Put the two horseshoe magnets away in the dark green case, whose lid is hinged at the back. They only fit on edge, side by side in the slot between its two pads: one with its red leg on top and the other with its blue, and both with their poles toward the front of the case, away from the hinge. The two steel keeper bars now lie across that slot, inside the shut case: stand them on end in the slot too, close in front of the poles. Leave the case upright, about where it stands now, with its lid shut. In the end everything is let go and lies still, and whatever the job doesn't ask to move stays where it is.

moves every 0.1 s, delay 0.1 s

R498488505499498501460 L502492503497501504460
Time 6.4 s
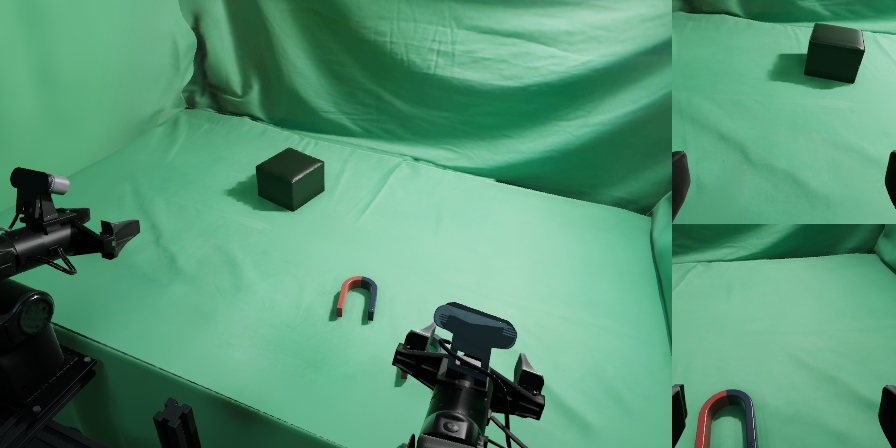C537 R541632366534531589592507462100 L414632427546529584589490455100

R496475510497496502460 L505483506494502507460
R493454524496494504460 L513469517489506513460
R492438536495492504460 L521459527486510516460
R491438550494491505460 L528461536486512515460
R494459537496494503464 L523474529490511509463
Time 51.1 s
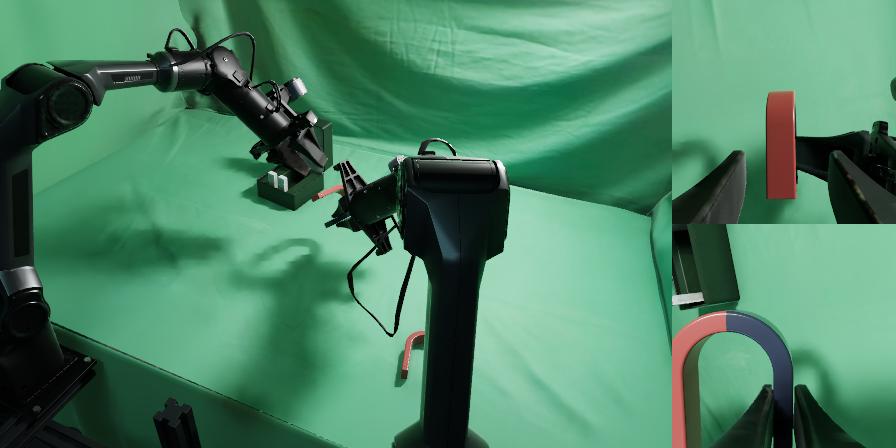C537 R501644448452568555545573448009 L492625457568573494564437455041

R499481508505500501491 L503500499
R499481508505500501491 L503500499
R499484506504500501491 L502500499
R498488504503500501491
R499491502
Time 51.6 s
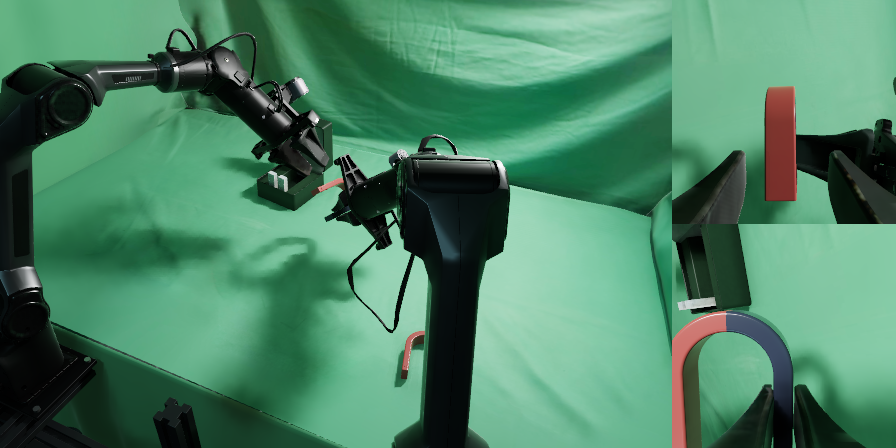C537 R501642450452567556544574450009 L493625457568573495563437455041

R499494500
R499496500
hold
hold
hold
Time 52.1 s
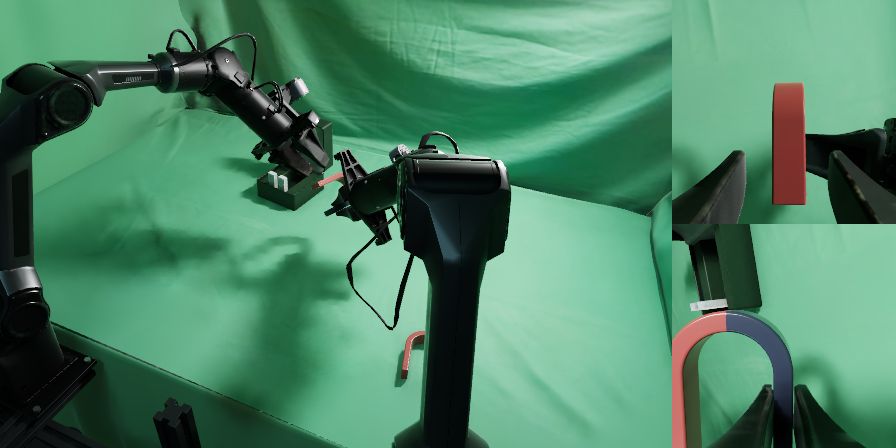C537 R501640451451566558544575451009 L493625457568573495564437455041

hold
L504503499500500499495
L508507498500500498495
L514512499
L517517499501500498500
L514516499
L510513500
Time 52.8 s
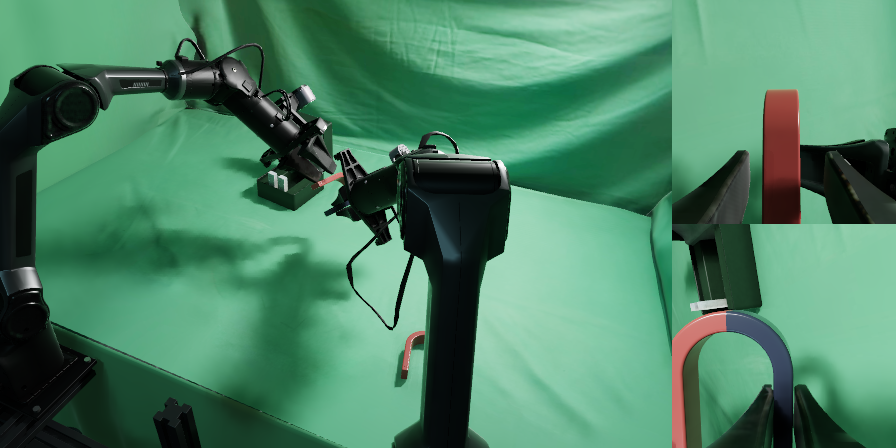C537 R501640451451566558544575451009 L497628456570571495563436456037

L505508501
L502505501
L501503501
L501503500
L500503500
L500503500
L500502500
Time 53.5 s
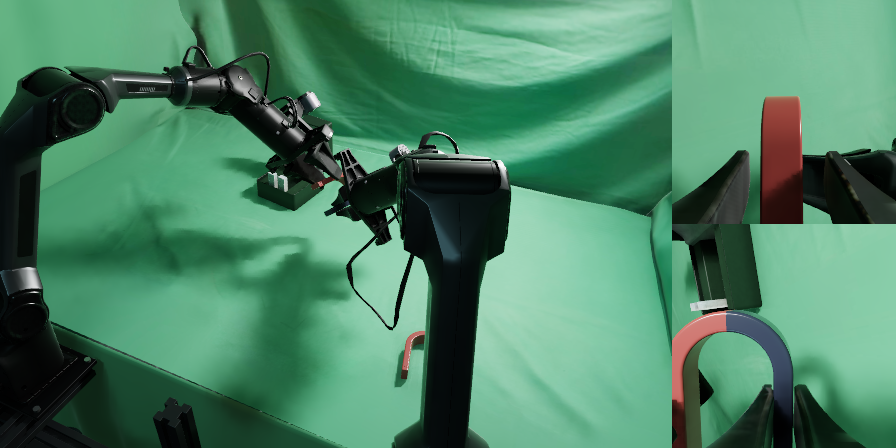C537 R501640451451566558544575451009 L499630456571571496562435456037

hold
hold
hold
hold
L500500500500500501463
L500500500500500501463
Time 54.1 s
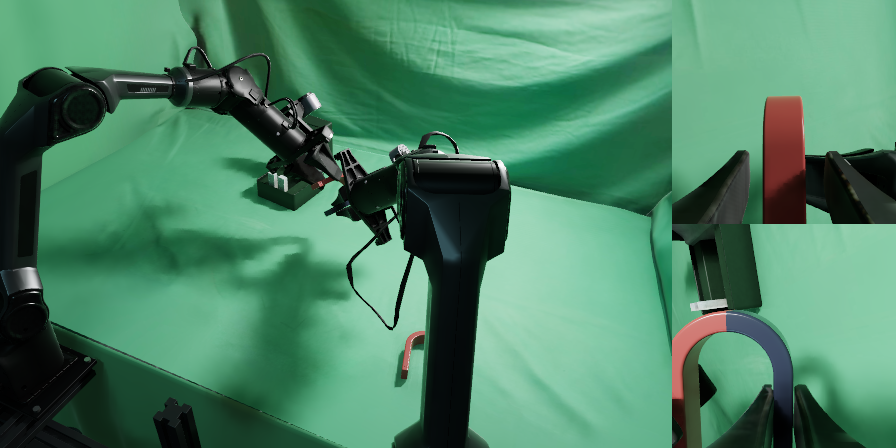C537 R501640451451566558544575451009 L499631456570571496562436455030

L500500500500500500478
L500500500500501500481
R500500500500500500519 L500500500500501500481
R500500500500500500519 L500500500500500500481
R500500500500500500514
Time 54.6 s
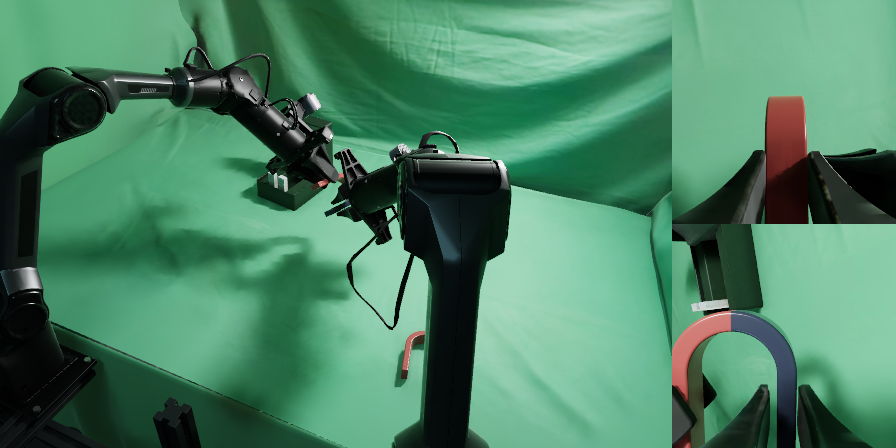C537 R501639451451565558544576452020 L499632456570571495562436456020

R500505499 L500496500
R500505499 L500496500
R500504499 L500496500
R500504499 L500496500
R500506494497499500500 L500496500
R499507489496498500500 L500497500
R507500479496497499500 L494499505501500502490
R514492470496496498500 L488500511502500504490
R522499452492492491513 L479499533509500510490
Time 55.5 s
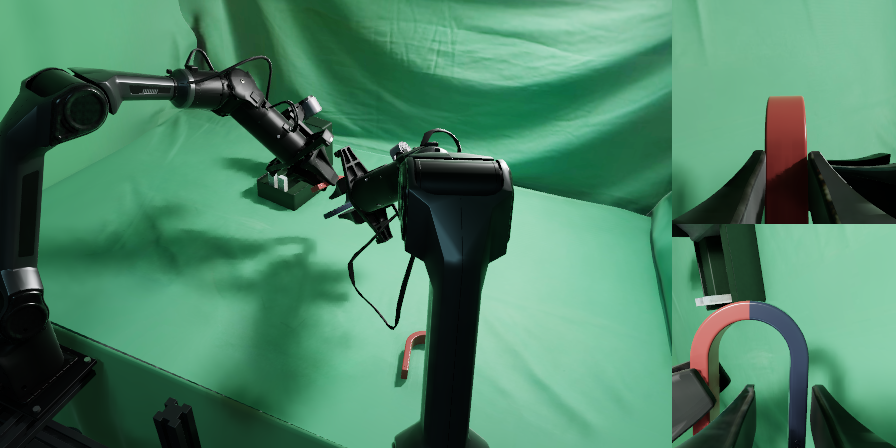C537 R501637448451566557544575452027 L498633456569573495563437455020

R526509438489488484513 L472496554517499515490
R527520425485484478506 L467494572524498520490
R527526418482481474500 L465495579527497523490
R525527416480479472500 L466497579527495524490
R525527416479477471500 L468498577527494525490
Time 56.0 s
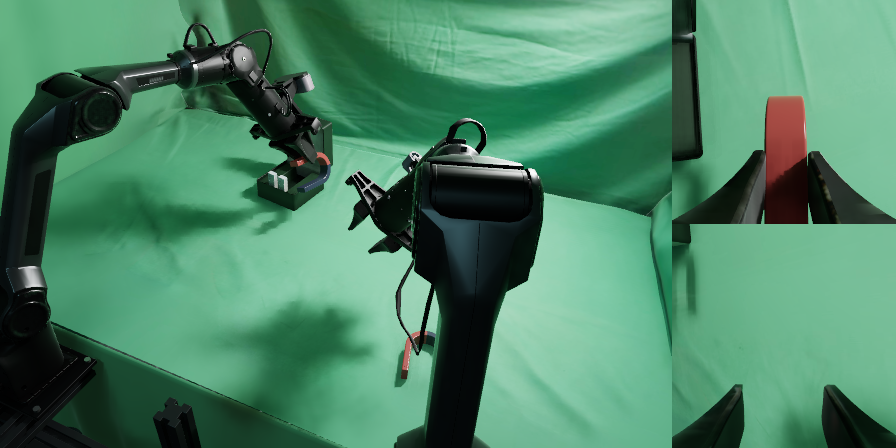C537 R511638423460583538570555454039 L487632478549586515574468440020

R528526418479477469500 L475499560521493520490
R530525419479476468500 L481499545516494514490
R529525431481479471500 L489498526509496507490
R527526443484481475500 L495496514505497503490
R518525465490489484500 L498496508503498500490
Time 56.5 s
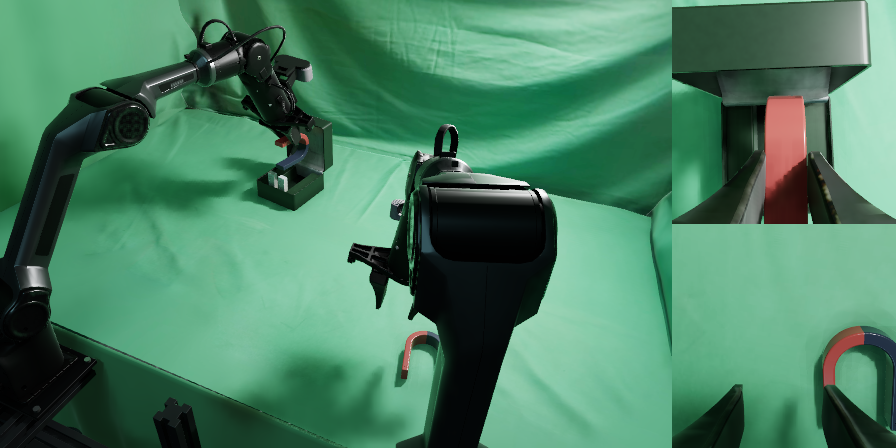C537 R522648391493600504596508475039 L480633497528589537580500440020

R511524482494495491500 L499495507502498499490
R506516493497498496500 L500495506502498499490
R503511497 L499495506502499499490
R503509496 L499496505
R503508495 L499498504
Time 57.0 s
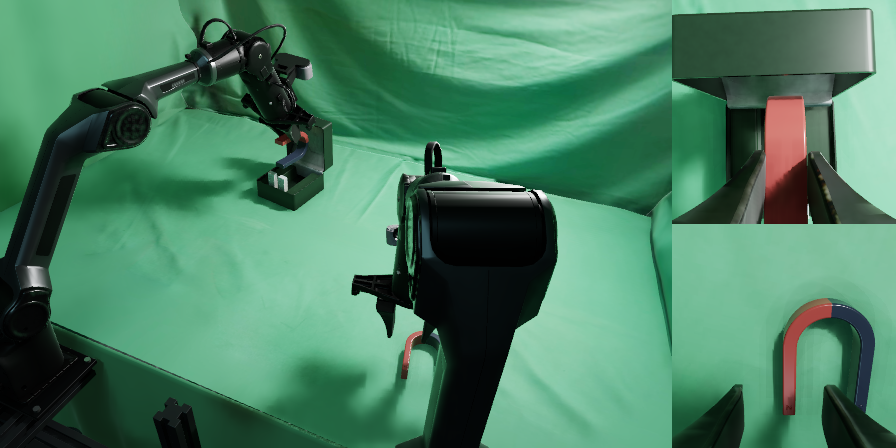C537 R524651388499600501598502479039 L480632497527588538580500441020

R503508495 L499498504
R502509495 L499499503
R502507496
R501504497
R501502499
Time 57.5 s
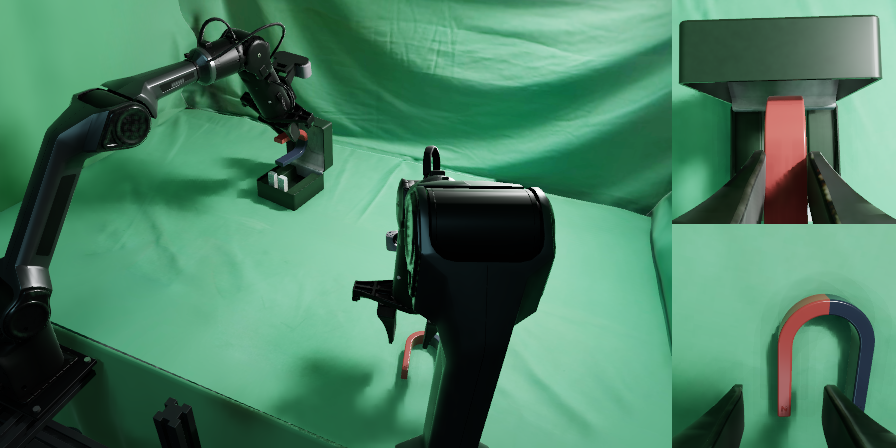C537 R524653386500600499598500480039 L479632498527588538581501441020

R500501500
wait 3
L502509499499500500490
L504518498497499499490
L505523500497499499490
L504525501497499499490
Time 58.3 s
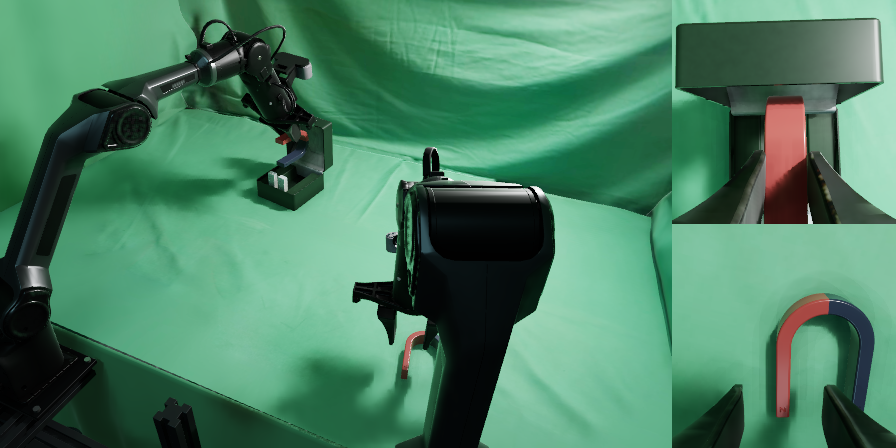C537 R524653386500600499598500480039 L480635499528588539581500441020

L502523501499499499490
L501520500501499499490
L501518499
L501514498
L500506498
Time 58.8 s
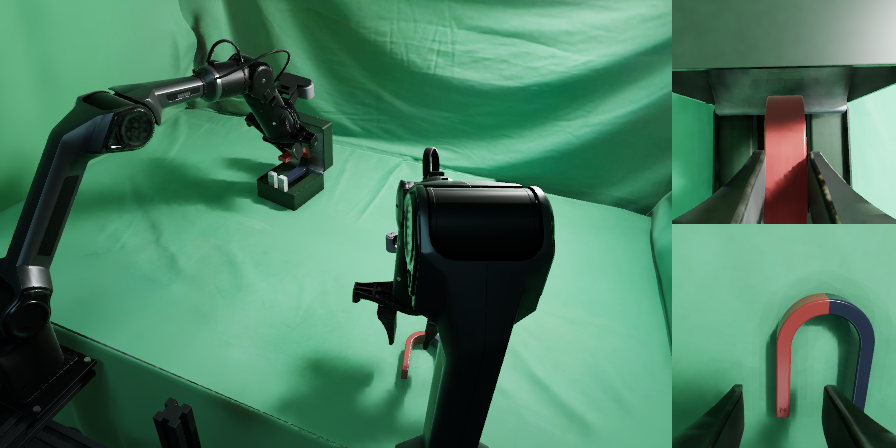C537 R524653386500600499598500480039 L480644499528588539581500441020

L500501498
L500499498
L499498498
L499498498
L499498498
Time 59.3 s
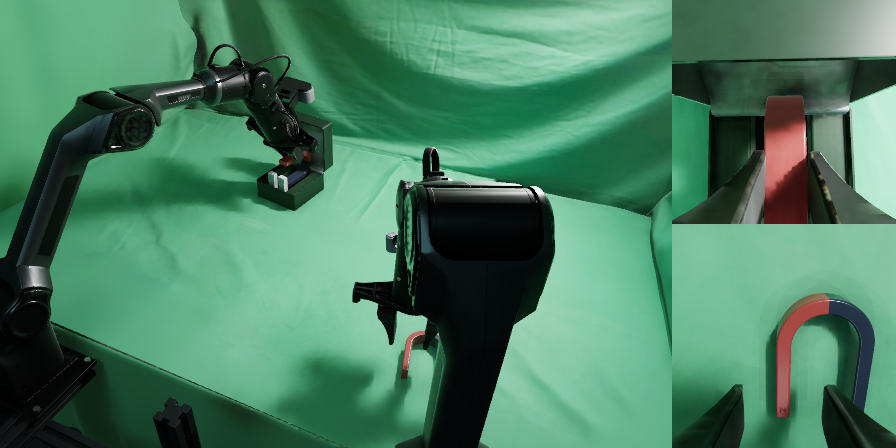C537 R524653386500600499598500480039 L481645499528588539581500441020

L499498498
L500498498
hold
hold
hold
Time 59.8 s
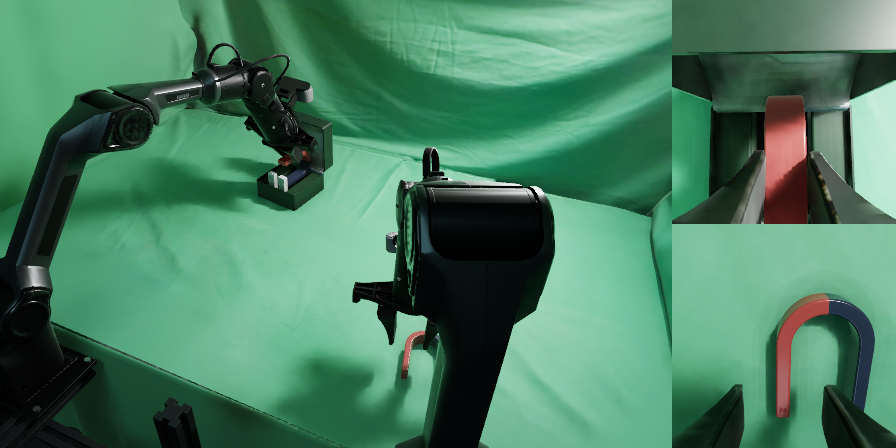C537 R524653386500600499598500480039 L480645499528588539581500442020

hold
R501507500501502501492 L501502499
R501514500501504502492 L502504498
R500522500500503501500 L503508497
R499526500 L503511496
R500522500 L506514494501501501490
R500516501 L508515492501502501490
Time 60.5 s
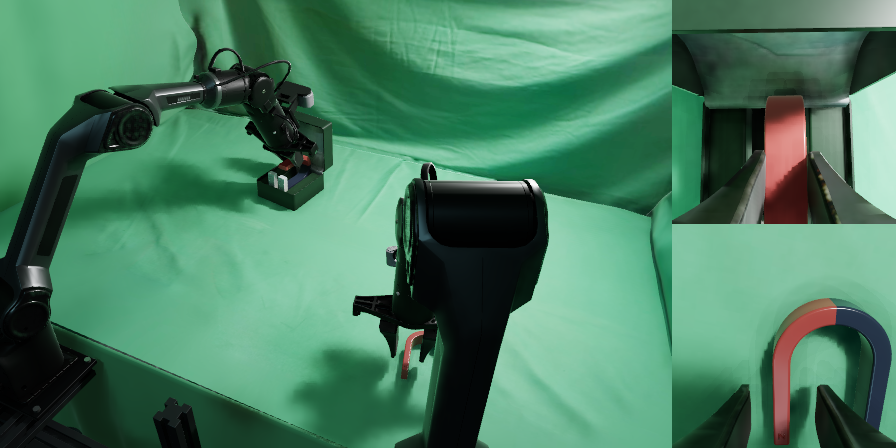C537 R525661386500600498598500479032 L481648498528588539581500442020

R500508501 L506511496
R500503501 L502508499
L501505500
L501505499
L501504499
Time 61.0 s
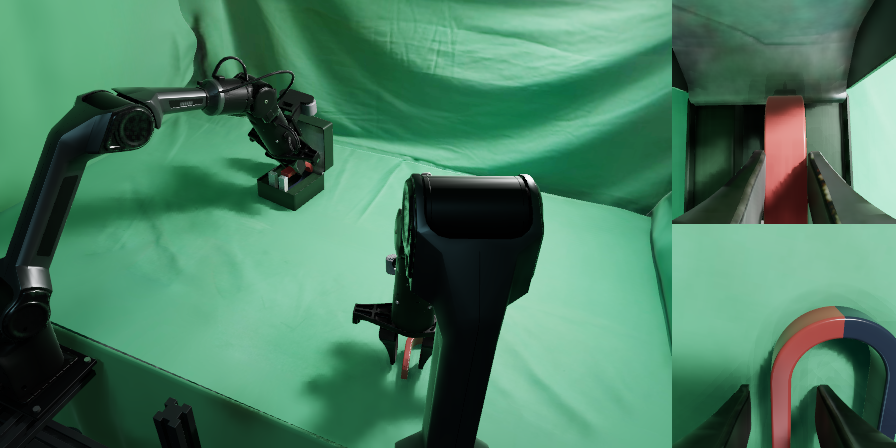C537 R525663386500600499598500478032 L481650497528587540581501441020

L501504499
L501504499
L501504499
L501504499
L501504499
L501503499
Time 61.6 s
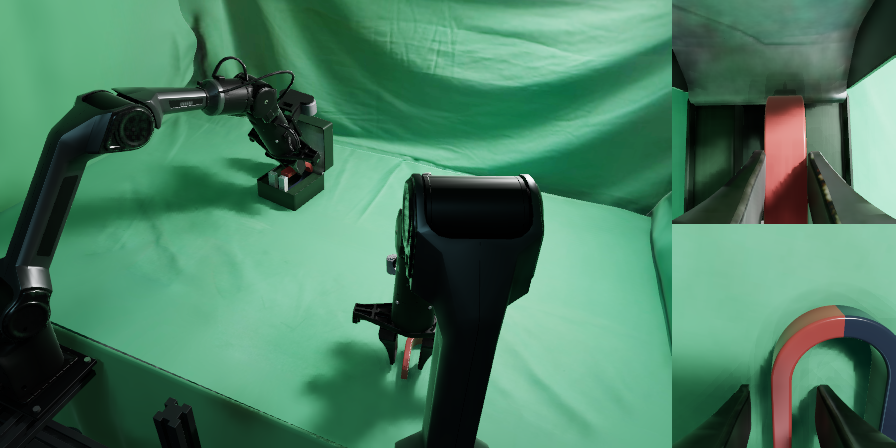C537 R524663386499600499597500477032 L481650497528587540581501441020

L501503500
L501503500
L501502499
L500500500
hold
R500500500500499500468 L500500500500500500521
R500500500500499500468 L500500500500499500521
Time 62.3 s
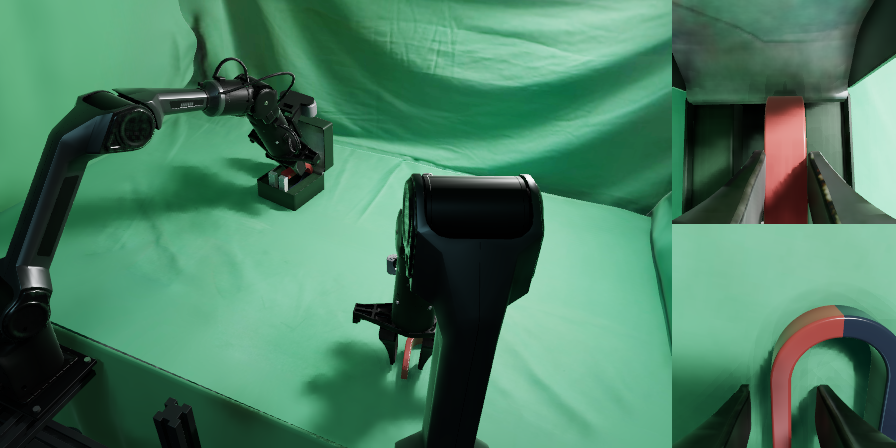C537 R524663386499600499597500477017 L482651497528587540581501441023

R500498500500499500483 L499497498500499500516
R500495500500499500492 L496495496
R501490500500499499492 L492487493499500501500
R503486501501498498492 L489482489
R503475502 L488478481502507506500
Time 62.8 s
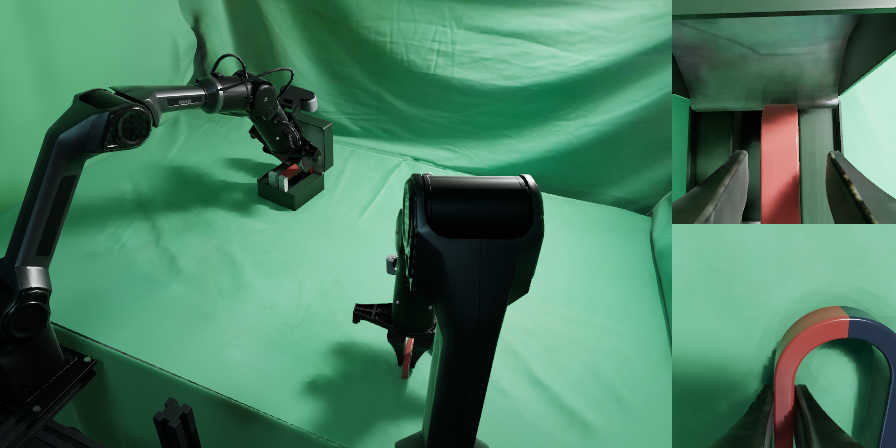C537 R524663386499600499598500478009 L482647497530586542580501440039

R502464504 L489476474506513510500
R500468505503500499492 L490478462512527519500
R499478505502501500492 L490480454518537526500
R497485509504504502492 L490482450522543530500
R496485515506507504492 L492482451524546530500
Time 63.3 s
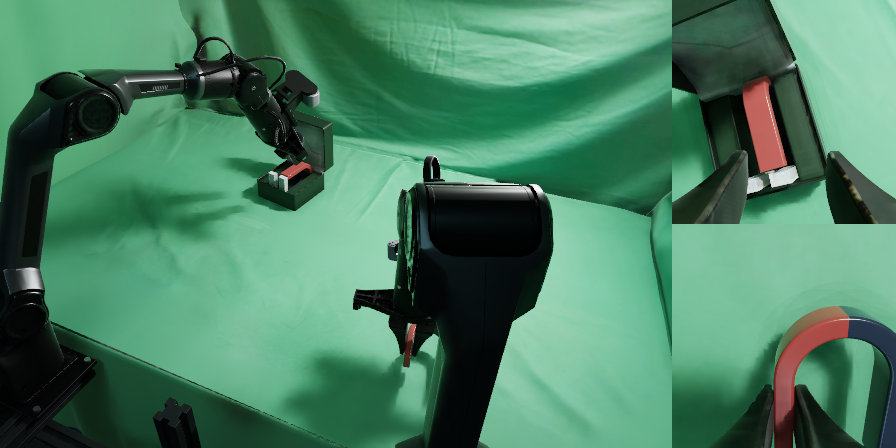C537 R524656385499600498597500478009 L480635484529584545555524420039

R488478526508521511492 L492481453525546530500
R481472535509533517492 L491481454526547529500
R476465543509542523492 L491481454527546529500
R473462546508545527492 L492481454528546528500
R472460548505545530491 L492481455530545527500
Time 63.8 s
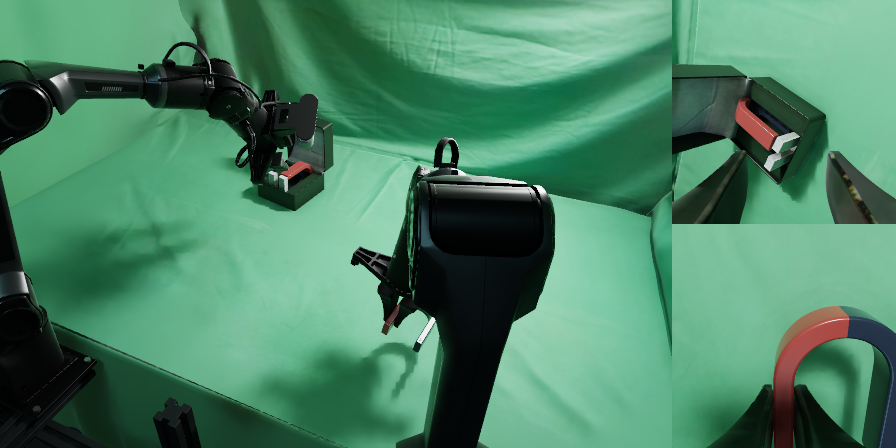C537 R519649396482598511580521444009 L478625463533577554481562424039

R471459549503544533492 L492481455531545526500
R470457550501541535492 L492481455532545525500
R470455550499540537491 L492482455533544525500
R465453550496536539492 L493482456536543523500
R460452549494534541492 L493482456537543522500
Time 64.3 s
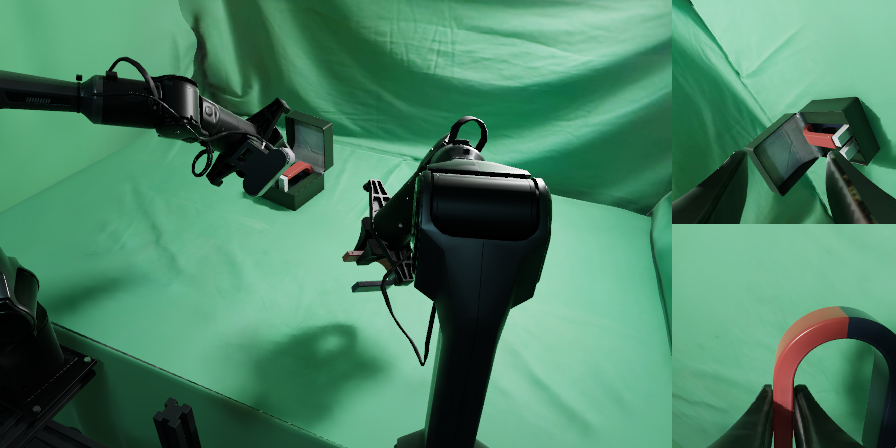C537 R508636416454583531517543411009 L476614444549564559427567488039

R462451550492532543492 L495485460537540520500
R465451551490531544492 L496488463536537518500
R468450552488528546492 L502500481525524513500
R471449553487527547492 L508510496516513509500
R477455542490520538491 L507513505507505505500
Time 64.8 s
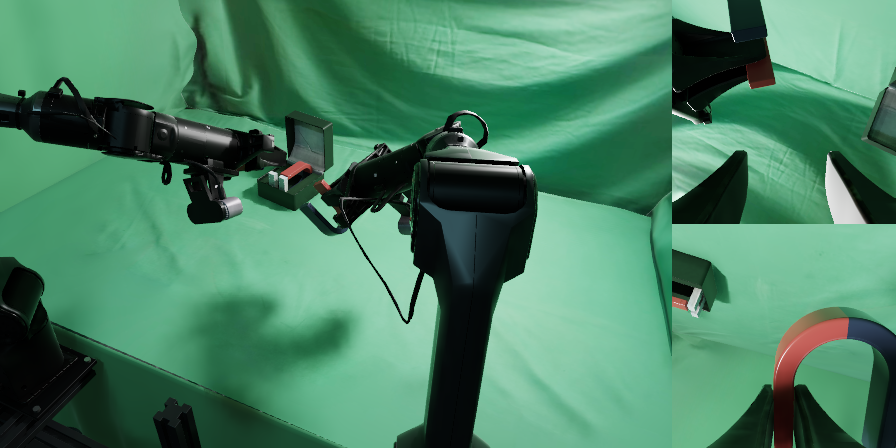C537 R497623437433557548454519413009 L477606429568550554426542553039

R482462531493514529492 L504514506503501504500
R488471517498507517492 L500513506501499504500
R491477508501503509492 L497512506500498504500
R493480503502500505492 L496512506500497504500
R494481502503499504491 L496511505500498504500
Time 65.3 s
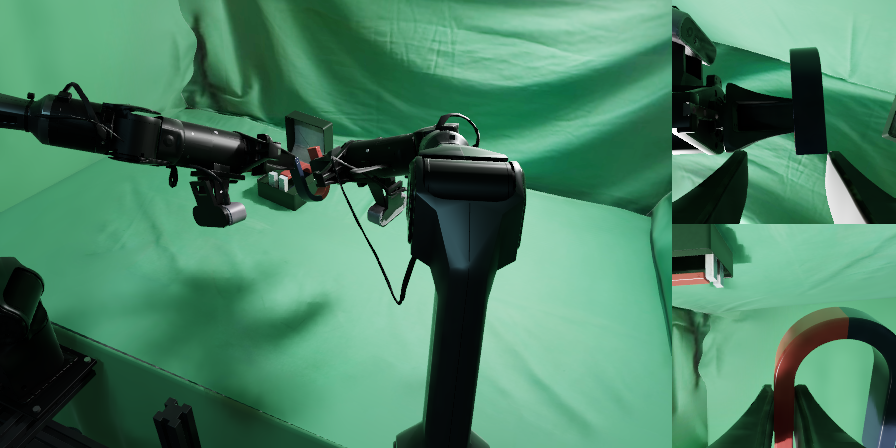C537 R493618447428542555437494423009 L480607429570548553429539559039

R494481501503499503492 L496511505500498503500
R494481501503499503492 L496509505500498503500
R494484500503499503491 L497507503
R495488499502499502492 L498503502
R496491498 L498502502
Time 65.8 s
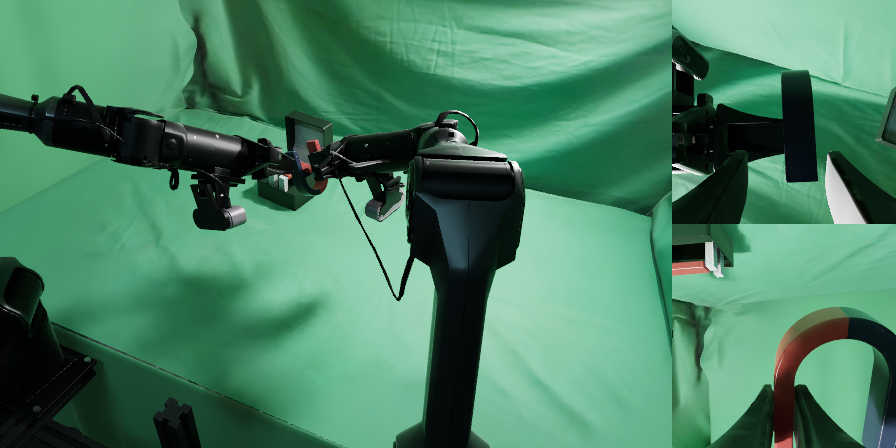C537 R492615448428540556437494423009 L479609430568550553427537558039

R498494498 L498501502
R499496499
hold
hold
hold
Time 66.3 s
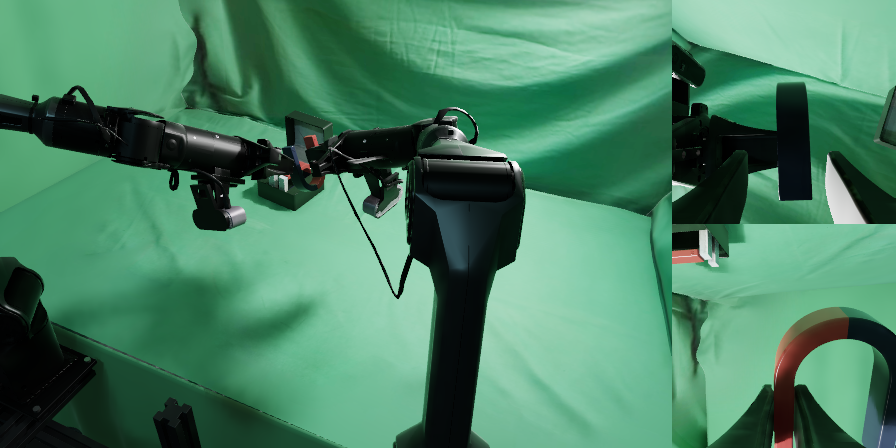C537 R491613447427539556437494422009 L479609430568550554427537558039

hold
L503503503499500500500
L506507507497500500500
L511510512497500500500
L516509513497501498500
L517504509498502497500
L516500506499502496500
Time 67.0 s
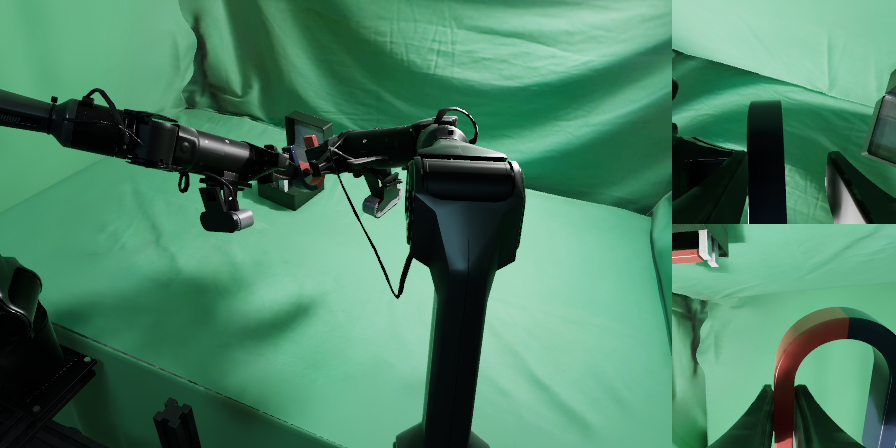C537 R491613447427539556437494422009 L481616436565554554425536555039

L512496502500502497500
L509494500500502497500
R498501498 L507492500500501497500
R498500498 L506492500500501497500
R498500498 L506492500500501497500
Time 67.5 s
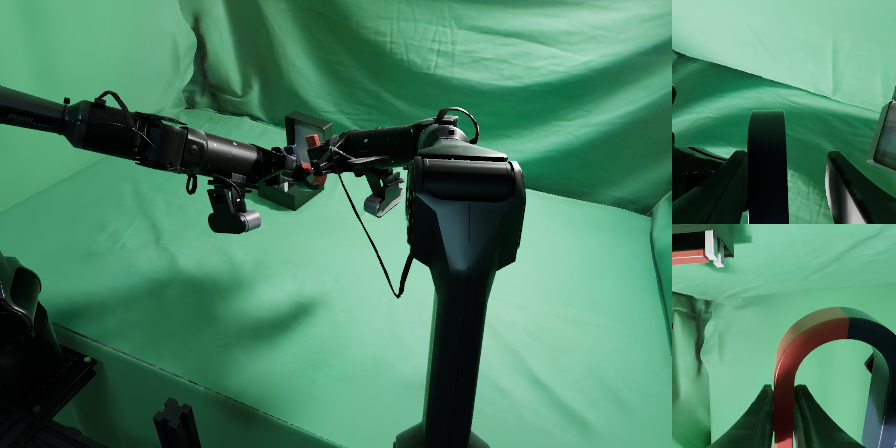C537 R492613448428539557436495423009 L482616436566554553425537555039

R498500498 L506492500500501497500
R498501498 L505493500
L503497499
R504502502
R504502502
R504501502
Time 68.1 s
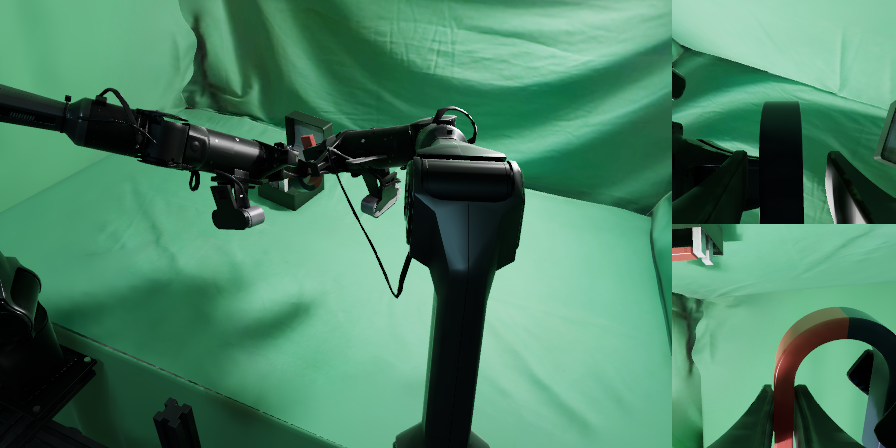C537 R490613447426539555438494421009 L484614436567552552427539556039

R503501502
R502501501
R502501501 L500500500500500500461
R502501501 L499500500500500500461
R502501500 L499500500500500500476
L498501501500500501481
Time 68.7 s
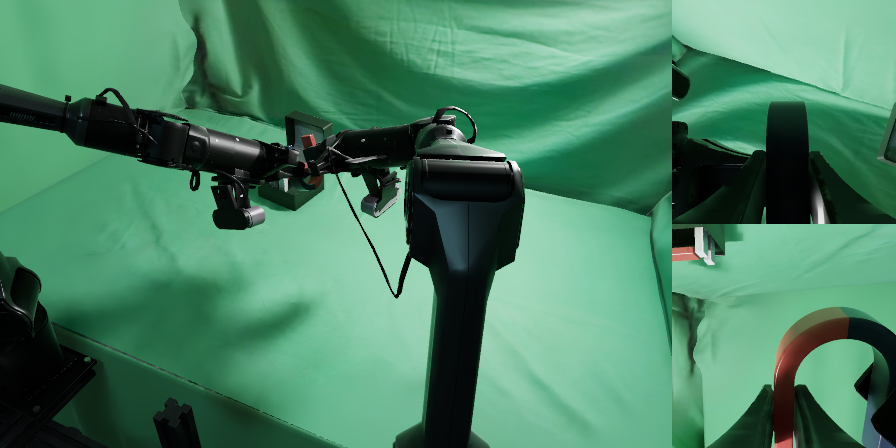C537 R491613447426539556438494422009 L484614436568552552427539556020

R501501500500500500520 L499501501500500501481
R501501500500500500520 L499501501501500501481
R501501500500500500514
R500505500 L499497500
R500506500 L500495500
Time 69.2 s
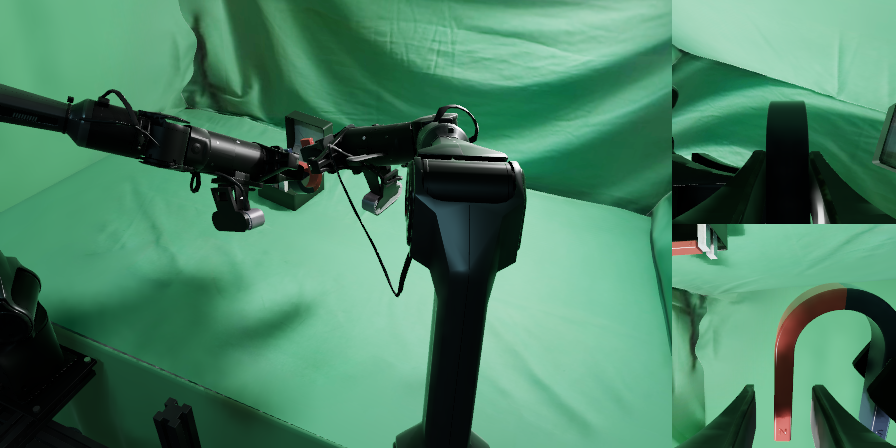C537 R491612447427538556437495422027 L484616436567553552426538556020

R500505500 L500495500
R506508499498500499500 L500495500
R513511497497501498500 L500496500
R519504492500500496500 L497498503498497499490
R522496488503498494500 L494500506496494498490
R510502507510493480500 L485502521489483495490
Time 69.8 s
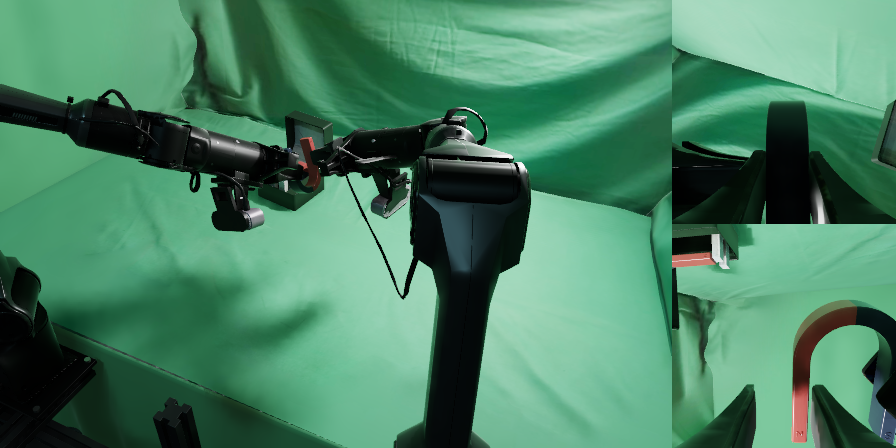C537 R496613447428539558436495423027 L483616437566553553426538555020

R497512528517489468500 L478504534483473491490
R489530542518487462500 L474505545478464488490
R486546547517488461500 L473507548476461486490
R491542536511491471500 L476509548476460484490
R495530523507494480500 L479510545476460483490
